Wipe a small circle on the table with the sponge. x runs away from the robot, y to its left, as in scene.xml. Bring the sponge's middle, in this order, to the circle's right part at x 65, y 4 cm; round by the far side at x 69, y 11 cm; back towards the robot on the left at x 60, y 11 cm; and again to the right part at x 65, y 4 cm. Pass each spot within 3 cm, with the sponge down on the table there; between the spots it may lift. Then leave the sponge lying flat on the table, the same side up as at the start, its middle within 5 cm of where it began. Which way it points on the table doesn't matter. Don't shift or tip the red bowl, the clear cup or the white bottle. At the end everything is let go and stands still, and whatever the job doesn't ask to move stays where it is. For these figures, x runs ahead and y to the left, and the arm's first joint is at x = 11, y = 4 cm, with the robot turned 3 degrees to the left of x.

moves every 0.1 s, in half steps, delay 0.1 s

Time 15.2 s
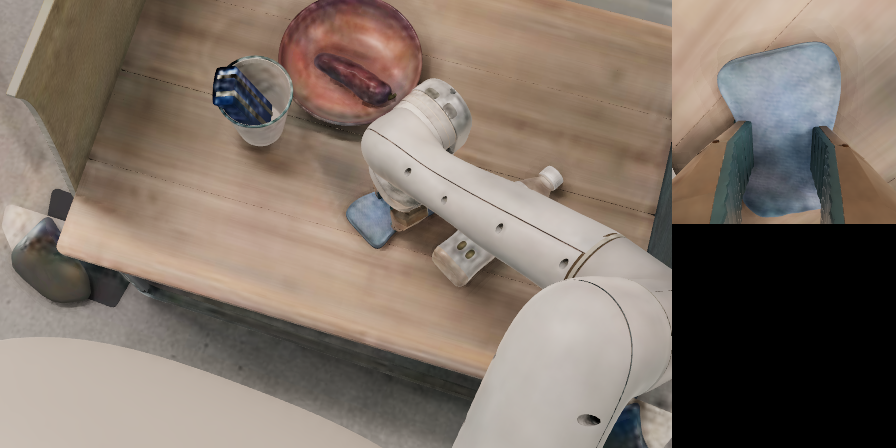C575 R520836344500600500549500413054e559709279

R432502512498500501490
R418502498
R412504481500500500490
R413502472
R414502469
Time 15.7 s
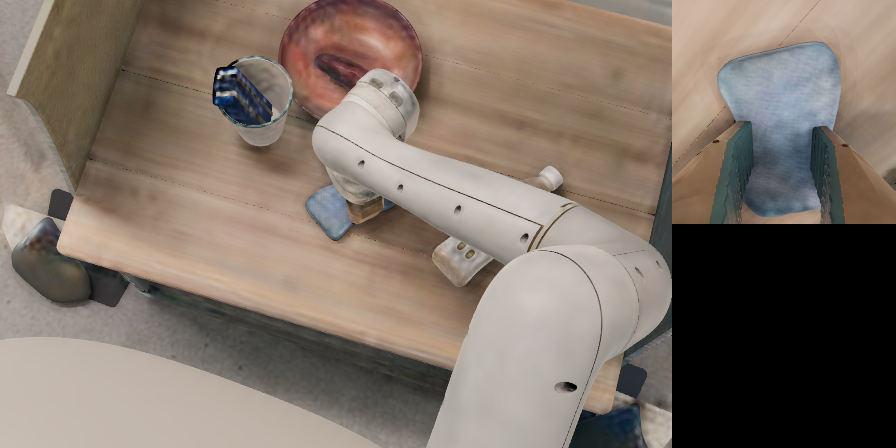C575 R505836345501600500546500411054e553709286

R415502471499498503490
R413502476
R413502483
R409500490500498500490
R411502494
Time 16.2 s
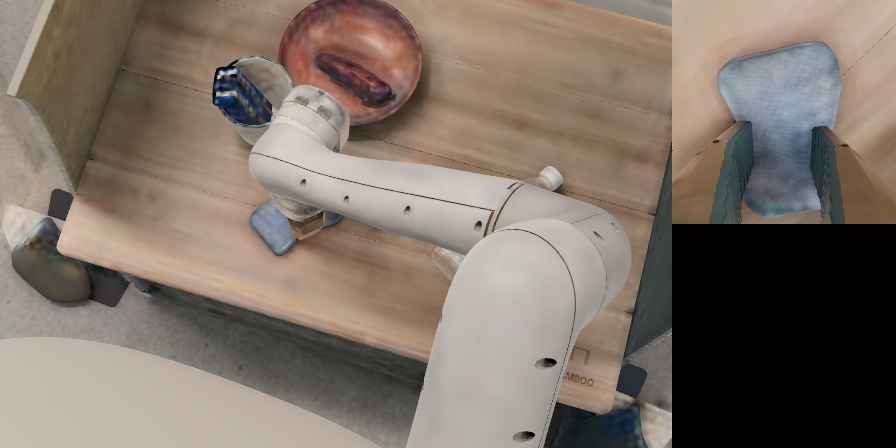C575 R485836339500600500545500411054e545709292

R408502497
R408504499
R408502505
R409502507501500502490
R409502512
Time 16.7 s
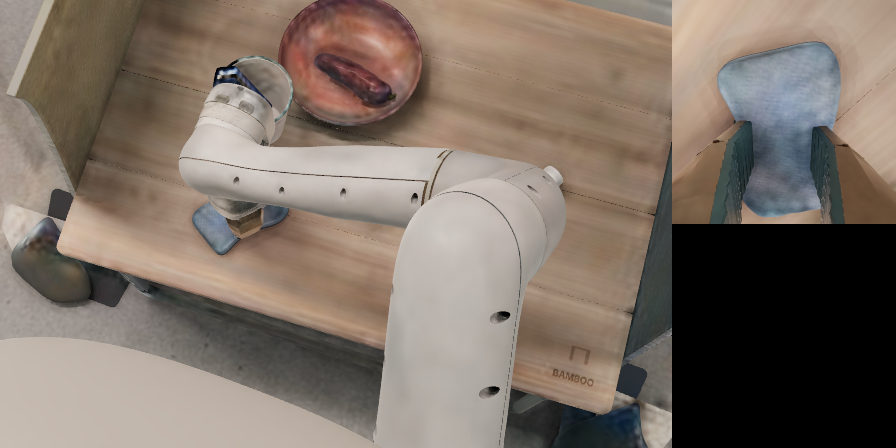C575 R464836340500600500545500411054e533711302

R411502513
R411502517
R411502519
R420502520
R430504519
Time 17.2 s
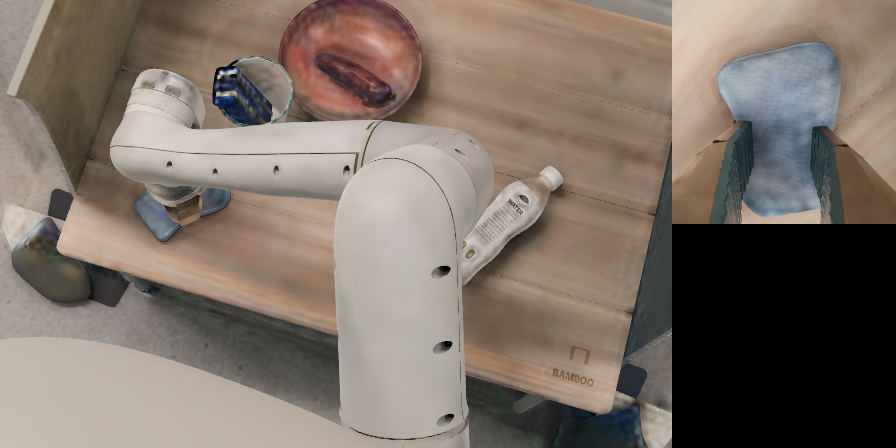C575 R444836345500600500545501411054e519714310

R450504514
R465504508
R484502504
R491502499
hold
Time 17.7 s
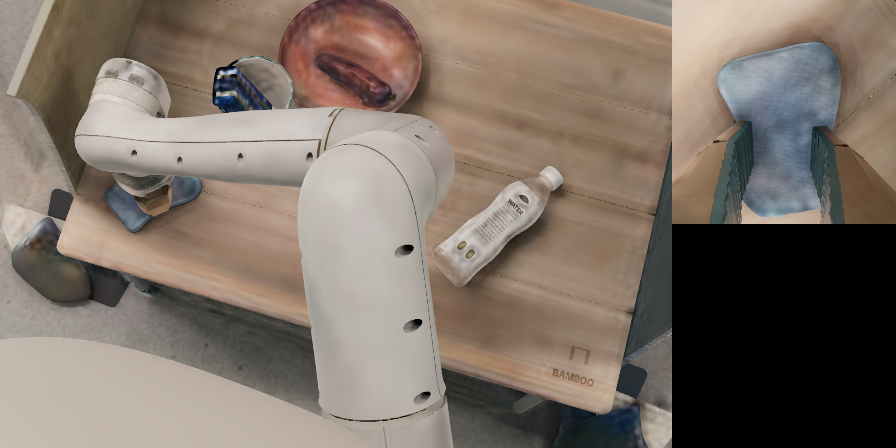C575 R435836347500600501545501411054e511716314

hold
R497498499497500499530
R497496499497500499530
R498474501500500500521
R498452501
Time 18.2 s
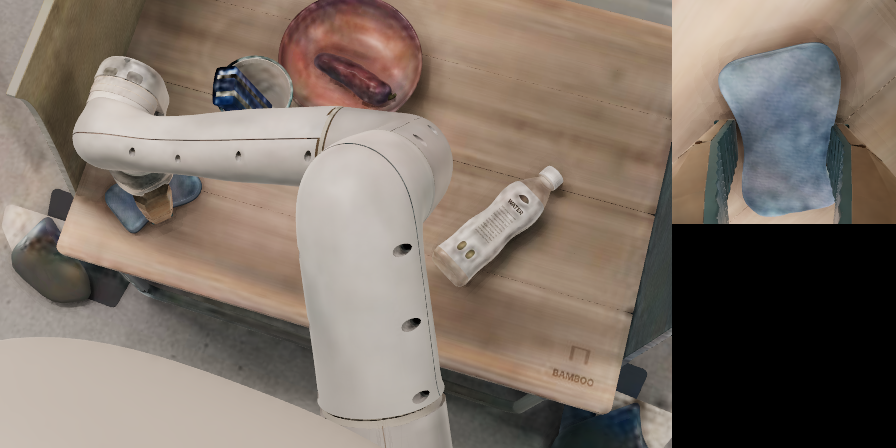C575 R435835347500600499545499411081e511715313

R509422497
R523408492
R549408489503500501540
R565416481503500501540
R566444483500502500540
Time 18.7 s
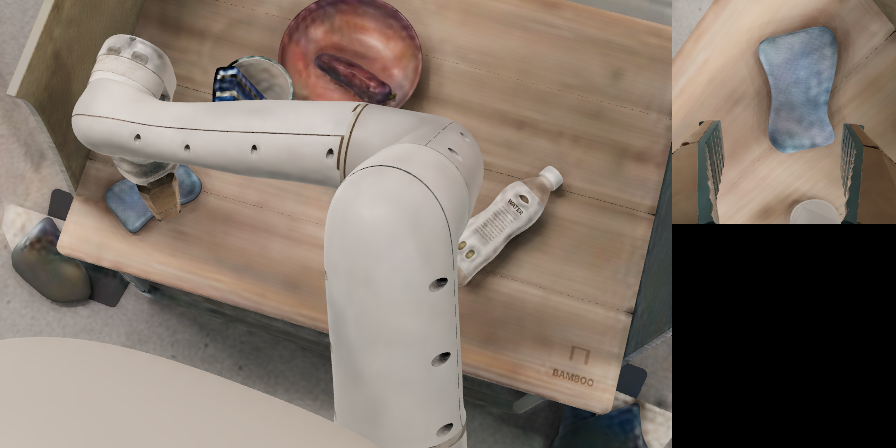C575 R442816345500600500546500411107e517704306

R552466485500502500533
R528486490500500500520
R508494497500500500507
hold
hold
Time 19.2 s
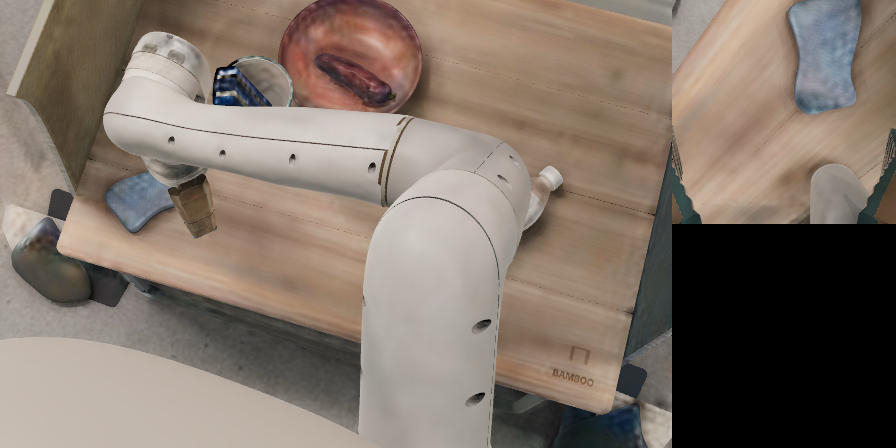C575 R451810343500600500545500411149e526699299

hold
hold
hold
hold
hold
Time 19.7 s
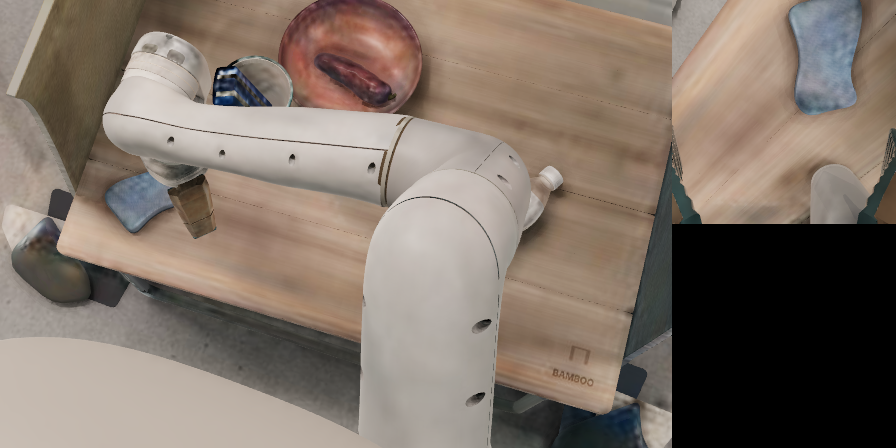C575 R450810342500600500545500411149e525699299

hold
hold
hold
hold
hold
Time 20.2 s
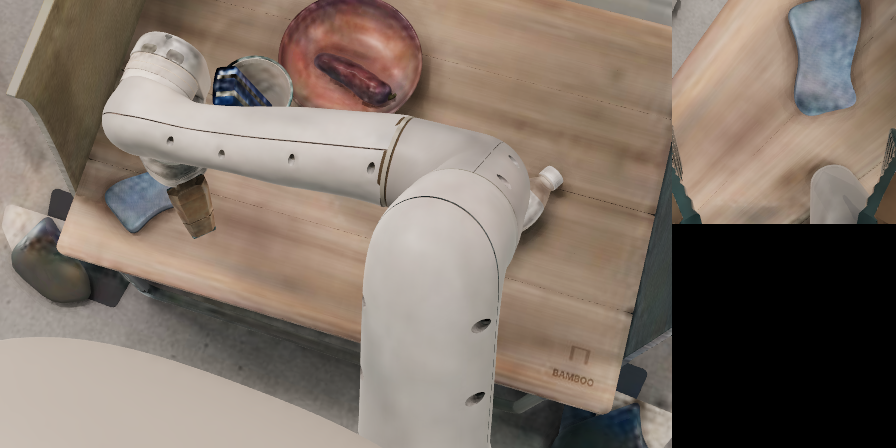C575 R450810342500600500545500411149e525699299

done
